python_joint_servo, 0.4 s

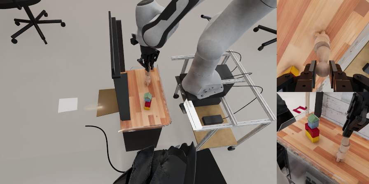R joints -38 -24 21 -174 24 142 -24, 247 -81 144, -8 14 -99, -87 -50 0, 18. Camera 396 537 819, -8 -57 -82, -99 14 1
arm.servo_j([-0.660, -0.410, 0.368, -3.037, 0.422, 2.478, -0.423])
arm.gripper.move(0.018)

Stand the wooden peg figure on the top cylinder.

arm.servo_j([-0.663, -0.397, 0.363, -3.023, 0.415, 2.474, -0.424])
arm.gripper.move(0.000)
